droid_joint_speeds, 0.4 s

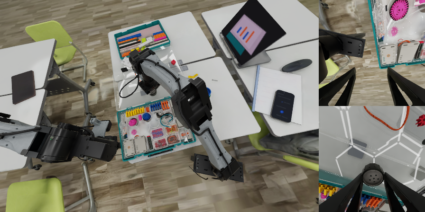R joints 48 142 131 -76 0 -1, 328 59 52, 3 5 -100, 76 -65 -1, 47. L joints -90 60 48 -79 0 -104, 0 172 114, 0 1 -100, 25 -97 -1, 70. Camera 32 -94 618, 34 15 -93, 18 -98 -10

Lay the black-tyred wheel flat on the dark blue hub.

[-0.07, -0.30, -0.03, -0.17, 0.00, 0.13, 0.97, 0.00, 0.00, 0.00, 0.00, 0.00, 0.00, 0.30]
